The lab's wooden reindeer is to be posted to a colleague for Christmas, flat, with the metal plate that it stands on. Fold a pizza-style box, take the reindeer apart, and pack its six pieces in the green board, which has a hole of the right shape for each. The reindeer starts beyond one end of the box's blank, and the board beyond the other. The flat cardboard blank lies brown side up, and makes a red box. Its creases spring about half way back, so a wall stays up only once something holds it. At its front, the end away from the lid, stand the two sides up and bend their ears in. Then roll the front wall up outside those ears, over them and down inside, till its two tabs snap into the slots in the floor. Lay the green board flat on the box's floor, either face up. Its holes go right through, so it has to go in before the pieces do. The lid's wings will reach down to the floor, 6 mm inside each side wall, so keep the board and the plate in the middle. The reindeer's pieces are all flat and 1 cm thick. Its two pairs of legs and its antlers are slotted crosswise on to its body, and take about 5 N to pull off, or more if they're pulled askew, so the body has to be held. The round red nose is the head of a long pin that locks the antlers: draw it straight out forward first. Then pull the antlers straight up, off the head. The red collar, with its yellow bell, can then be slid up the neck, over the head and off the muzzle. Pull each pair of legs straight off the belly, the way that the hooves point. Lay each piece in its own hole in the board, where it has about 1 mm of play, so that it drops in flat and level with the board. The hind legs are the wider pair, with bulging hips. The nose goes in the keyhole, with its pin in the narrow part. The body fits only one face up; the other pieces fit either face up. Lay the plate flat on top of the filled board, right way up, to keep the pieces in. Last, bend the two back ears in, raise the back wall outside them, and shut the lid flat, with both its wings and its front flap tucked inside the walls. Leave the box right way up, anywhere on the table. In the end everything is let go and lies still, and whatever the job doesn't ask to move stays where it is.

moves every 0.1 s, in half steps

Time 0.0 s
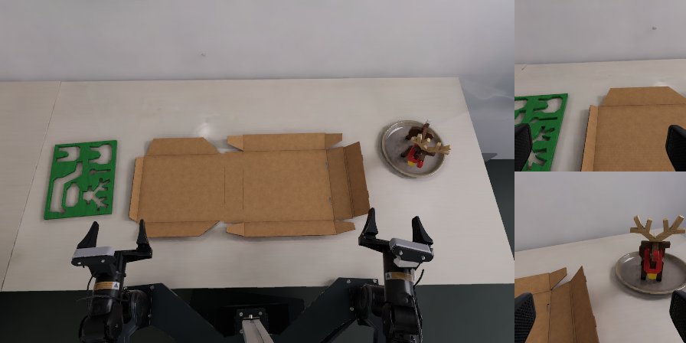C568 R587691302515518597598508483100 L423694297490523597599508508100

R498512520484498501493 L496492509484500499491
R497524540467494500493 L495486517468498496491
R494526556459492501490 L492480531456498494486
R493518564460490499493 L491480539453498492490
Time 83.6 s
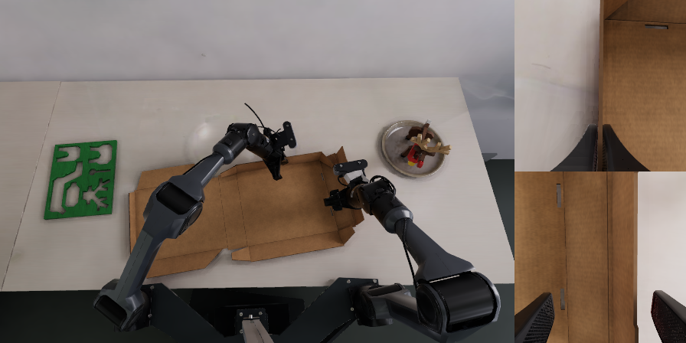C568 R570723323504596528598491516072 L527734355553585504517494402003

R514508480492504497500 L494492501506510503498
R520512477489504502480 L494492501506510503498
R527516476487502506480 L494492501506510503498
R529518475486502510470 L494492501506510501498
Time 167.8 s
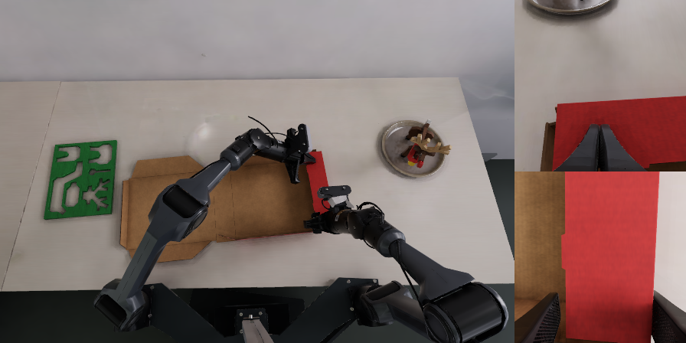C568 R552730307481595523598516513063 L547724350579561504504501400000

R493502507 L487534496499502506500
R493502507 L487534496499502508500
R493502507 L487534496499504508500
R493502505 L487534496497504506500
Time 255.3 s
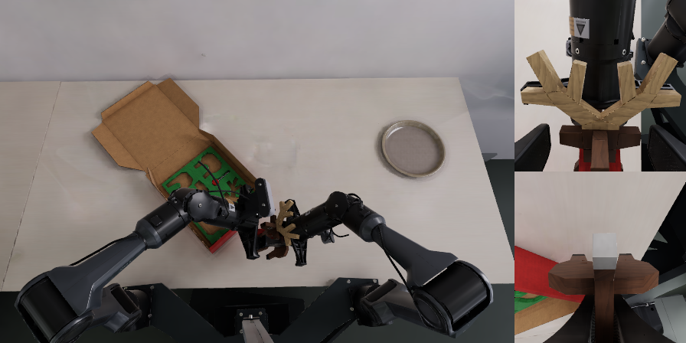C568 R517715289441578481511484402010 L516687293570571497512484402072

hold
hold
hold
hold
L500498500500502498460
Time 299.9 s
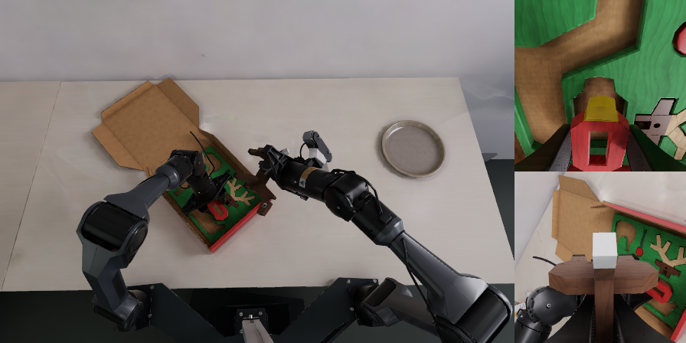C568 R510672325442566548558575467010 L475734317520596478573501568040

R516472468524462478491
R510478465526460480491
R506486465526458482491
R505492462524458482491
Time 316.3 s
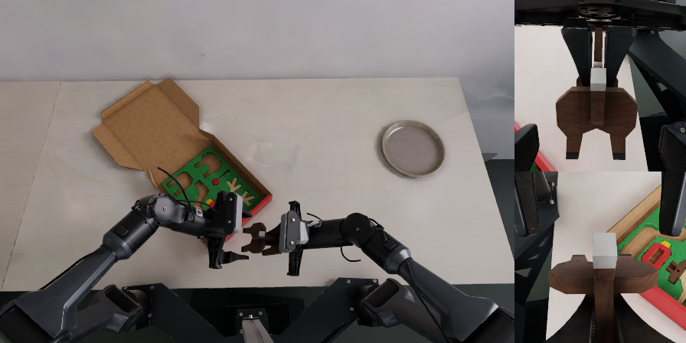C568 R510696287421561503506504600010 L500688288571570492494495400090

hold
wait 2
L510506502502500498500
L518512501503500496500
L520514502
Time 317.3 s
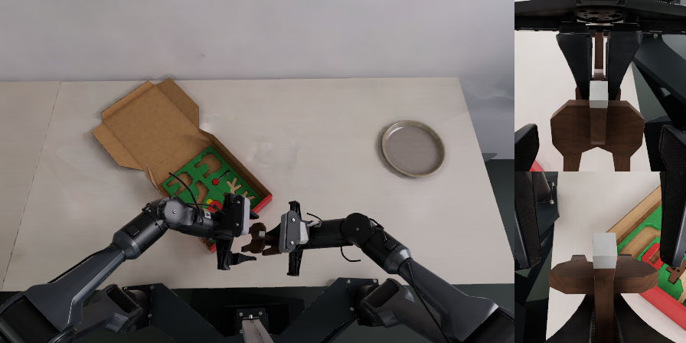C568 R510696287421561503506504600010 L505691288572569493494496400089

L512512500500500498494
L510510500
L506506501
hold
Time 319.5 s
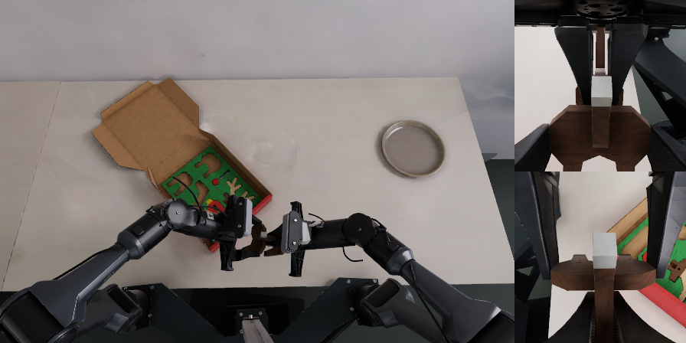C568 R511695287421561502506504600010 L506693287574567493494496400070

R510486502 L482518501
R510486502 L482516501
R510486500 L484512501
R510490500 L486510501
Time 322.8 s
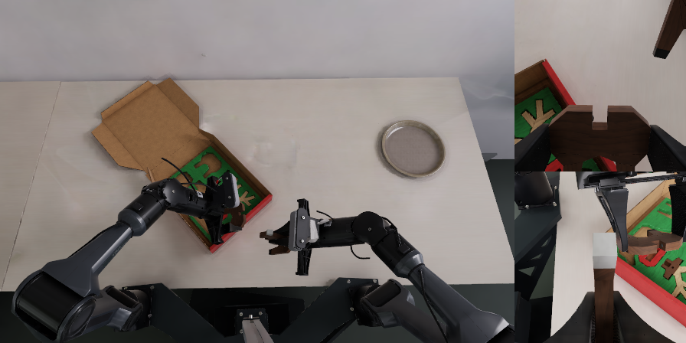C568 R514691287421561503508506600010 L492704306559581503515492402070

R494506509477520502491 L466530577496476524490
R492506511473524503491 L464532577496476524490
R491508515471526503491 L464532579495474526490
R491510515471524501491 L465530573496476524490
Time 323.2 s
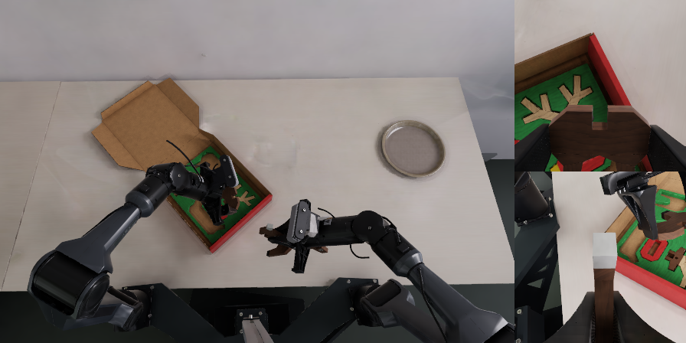C568 R513691288420560503519520596010 L487709318547588507529492405070

R491512515471526501491 L464530577496476524490
R491512517471526501491 L462530578494476523490
R491510517473524501491 L465528573494476523490
R491510517473524503491 L463530571494476523490
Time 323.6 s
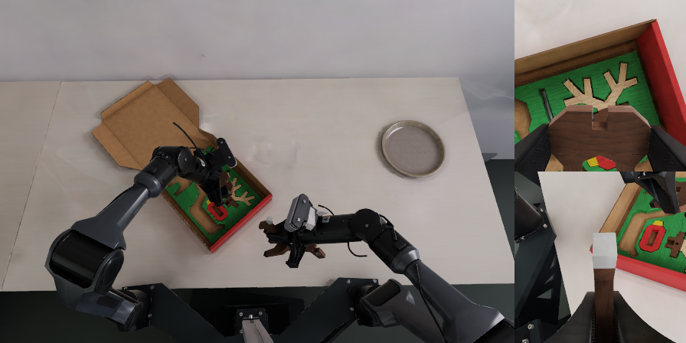C568 R513692290420560505531533589010 L482713330535593510542494410070

R491508517473526503491 L460530574493476525490
R491508517475524502491 L463528571496478524490
R491508517473526501491 L461530572496476524490
R489510514471526501491 L460530574495474526490
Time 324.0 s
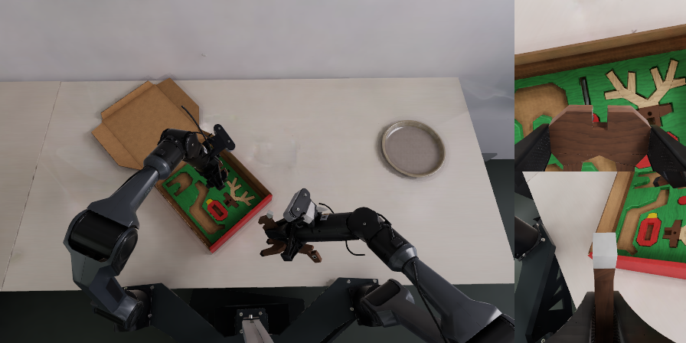C568 R512693292421560507541546579010 L476717341522597510554496416070

R489508514473524501491 L463528569494476523490
R489508516473526503491 L461536568493476525490
R489510518471528503491 L461544568491478525490
R491508515475524502491 L468538555492482521490
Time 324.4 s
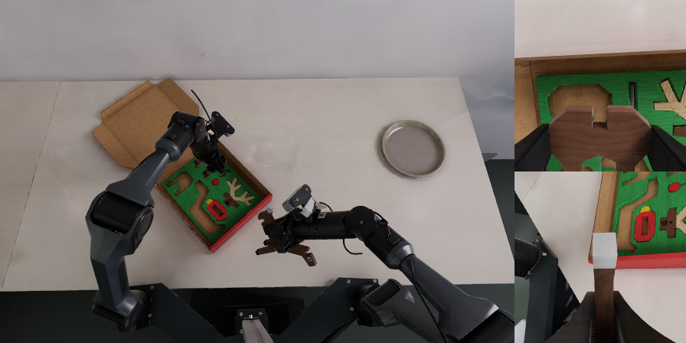C568 R511694294421561509551557565010 L472722352509599508564500423070

R491510517471526501491 L476546534491488517490
R491510519469528503491 L484552522489492514490
R488512520465532502491 L490560512488496512490
R488512520463534504491 L493564507486498510490
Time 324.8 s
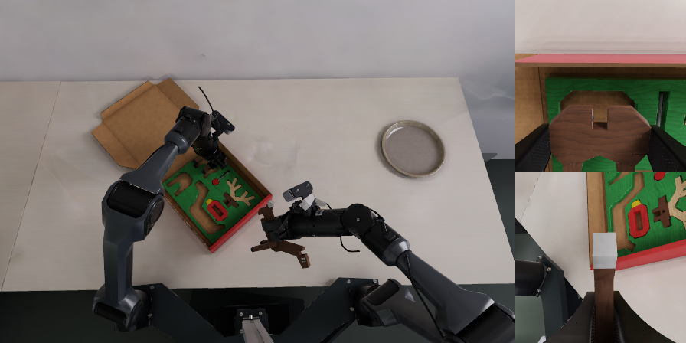C568 R510695296422561510558567545010 L469731355502600501568499426070

R488512520461536503491 L495544503493500507490
R488512520461536503491 L497524504
R488512520461536501491 L497508506
R488512520463536502491 L499504506
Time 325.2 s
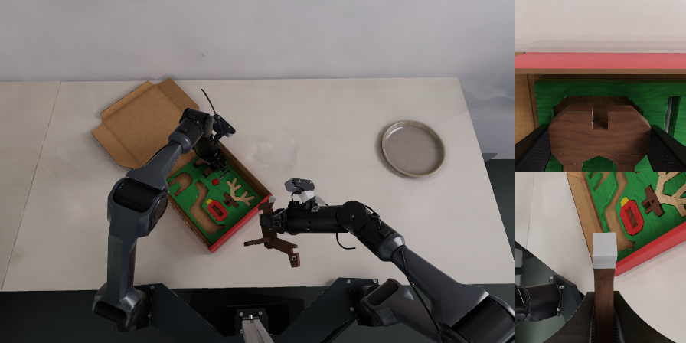C568 R509695299423562512563576517010 L469735355501600498568498426070

R490512521463536502491 L499502506
R490514521463534502491 L499504506
R490514521463534502491 L499504506
R490516521463534502491 L499504508
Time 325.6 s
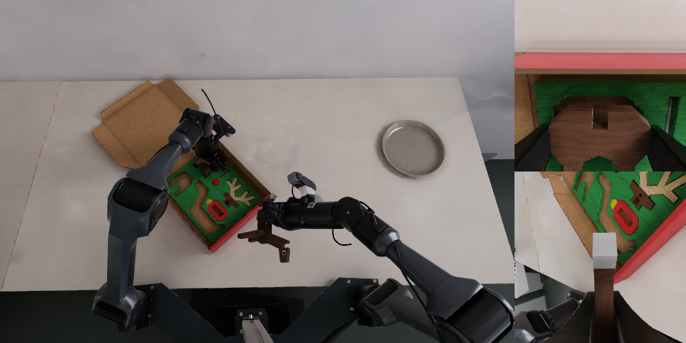C568 R507696302424563513562577488010 L469735355501600498568498426070

R492516521464534500491 L499502508
R493516519464534500491 L499504506
R491516519464534500491 L499504506
R491516519464534500491 L499504506
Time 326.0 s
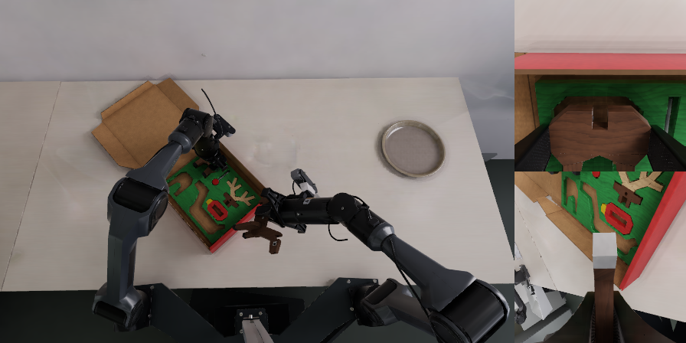C568 R506697305426565514556573461010 L469734355501600498568498426070

R490516521463534502491 L499504506
R490514521463534502491 L497504506
R491514519463534502491 L499504506
R493514519464534500491 L499504506
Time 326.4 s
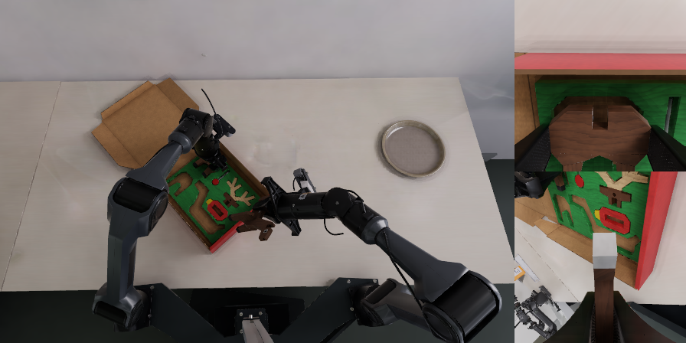C568 R505698308427567514545563437010 L469734355501600498568498426070

R493516519464534500491 L499504506
R491516519463532502491 L499504506
R491516517463532502491 L499504506
R491516517463532502491 L499504506
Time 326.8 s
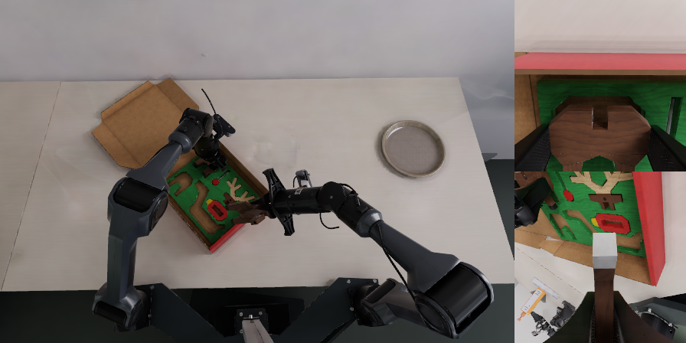C568 R504700311429569514531548418010 L469735355500600498568499427070

R494514511474522499491 L499502504
R494514511474522499491
R494514511471524501491
R494514509476520500491
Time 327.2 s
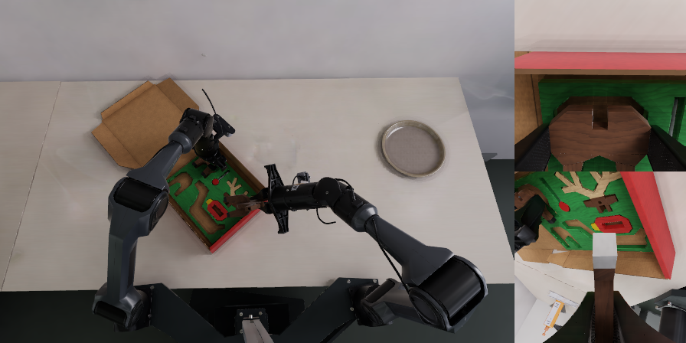C568 R503700313430570513518536408010 L468735355500600498568499427070

R497512504484512499491
R500510502494504497491
R500510500
R500510500
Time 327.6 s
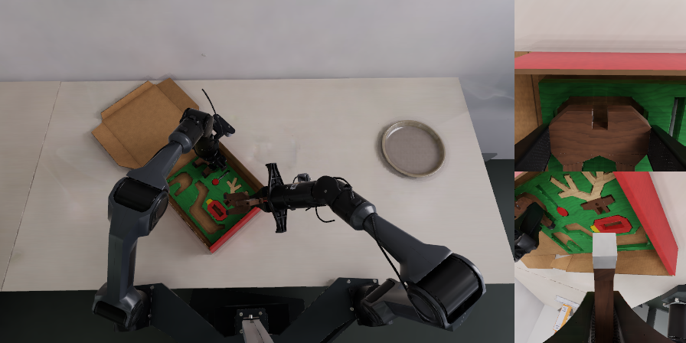C568 R503701313430570513515532406010 L468735355500600499568499427070

R500510500
R500510500
R500510500
R500510500
R500510500
R500508500
R500506500
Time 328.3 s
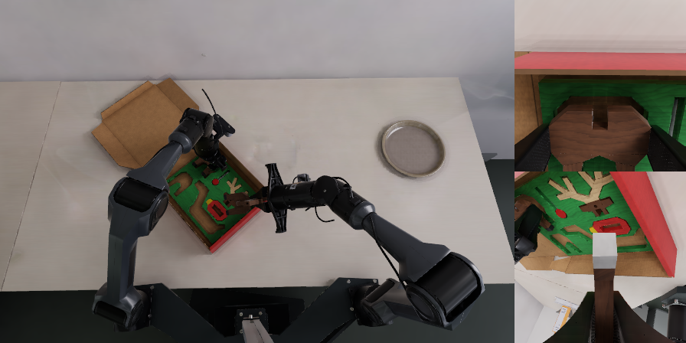C568 R503701313431571513515531406010 L468735355500600499568499427070

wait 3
L502506500
L502512500
L502514500
L502516502
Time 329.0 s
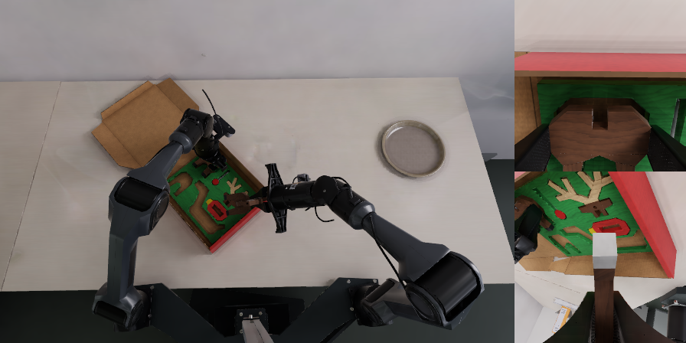C568 R503702313431571512515531406010 L468736355500600498568499427070

L502516502
L502516500
L500512500
L500510498
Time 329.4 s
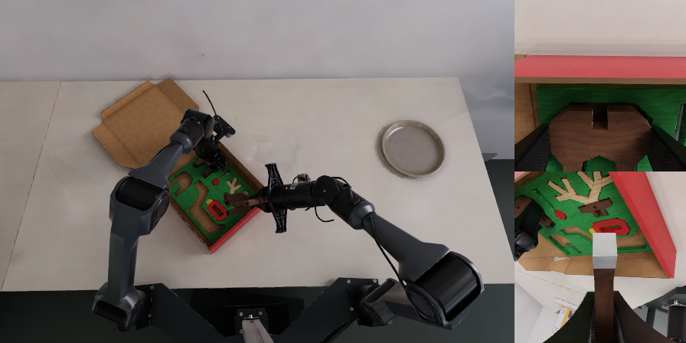C568 R503702313431571512515531406010 L469737356500600499568499427070

L500510498
L500510498
L500508498
L500508498
L500508498
L498506498
L498506498
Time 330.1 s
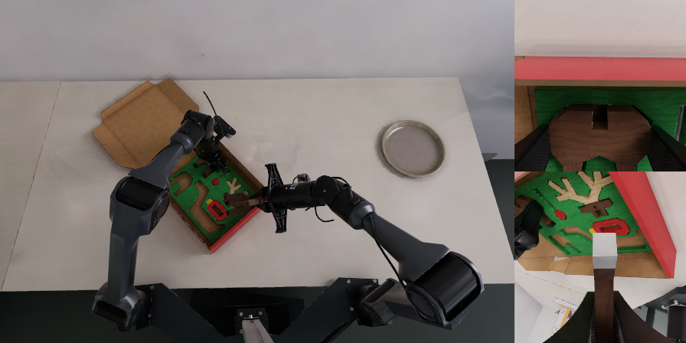C568 R503702313431571512515531406010 L469737355500600499568499427070

L498504498
L500504498
L498504498
L498504500
L498504498
L500504498
L500504498
L498506498
L498504500
L498504500502500500514
L500502498502500500506
hold
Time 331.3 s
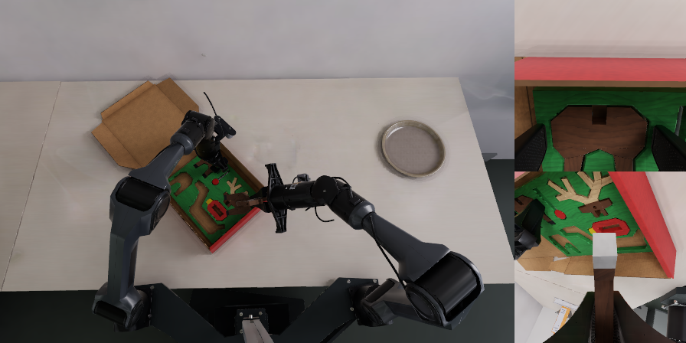C568 R503702313431571512515531406010 L469738356500600500568500427077

L498500500
L498496498
L498492498
L498482498
L499470496
L498470498
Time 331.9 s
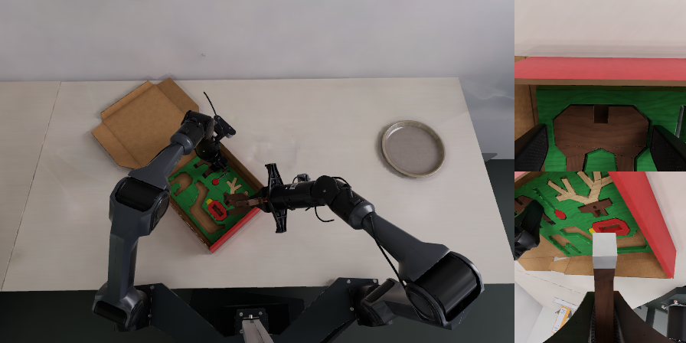C568 R503702313431571512515531406010 L469737356500600500568500427076

L500474500
L500482500
L500486498
L500486498
L500486498
L500486498
L500486498
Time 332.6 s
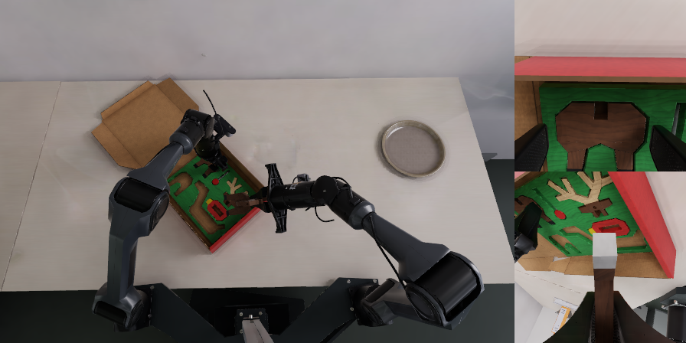C568 R503702313431571512515531406010 L469735356500600500568500427076

L498486498
L500488500
L500492500
L500496500
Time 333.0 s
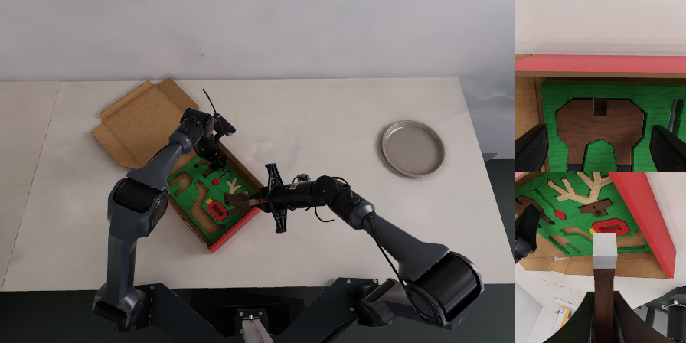C568 R503702313431571512515531406010 L469734356500600500568500427076

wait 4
L500478500
L500460500502500498500
L500432502511500496500
L502414502518500493500
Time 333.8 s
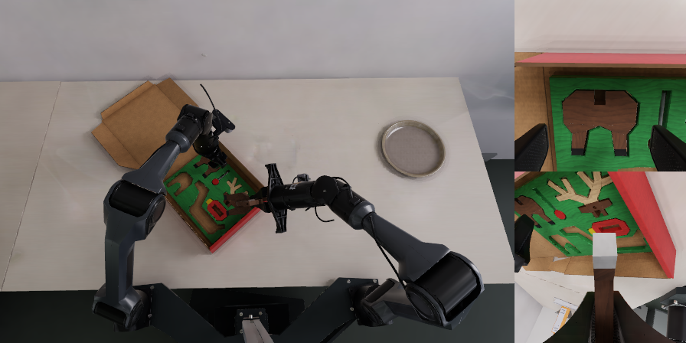C568 R503702313431571512515531406010 L469726356501600504568502426076

L508404491520506489500
L512406478521510485500
L523414453520522481500
L536420437518532477500
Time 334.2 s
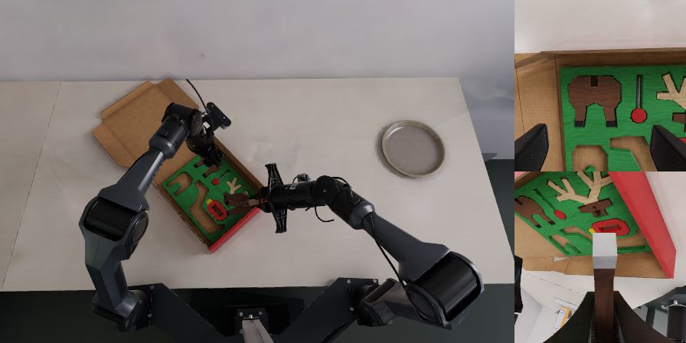C568 R503702313431571512515531406010 L470710351509599514564505423076

L542426426519536475500
L545430419521538475500
L542436414523538474500
L538440411523538474500
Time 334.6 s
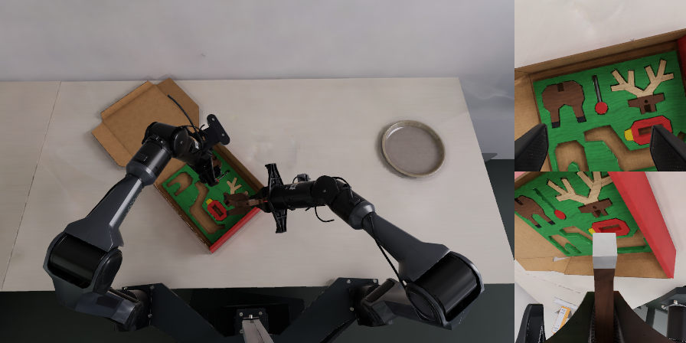C568 R503702313431571512515531406010 L476697336526594521547506412076

L531448416525534476500
L526456421524530480500
L519468438519524483500
L515472438521522483500
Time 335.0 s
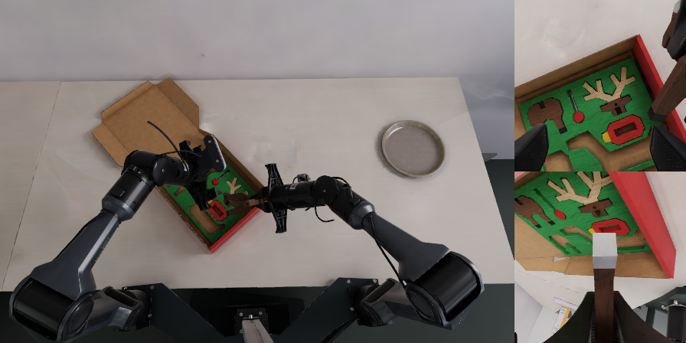C568 R503702313431571512515531406010 L478689323539588526533513407076

L514474433521524483500
L513478441521520485500
L511482437523520484500
L508486434525520484500
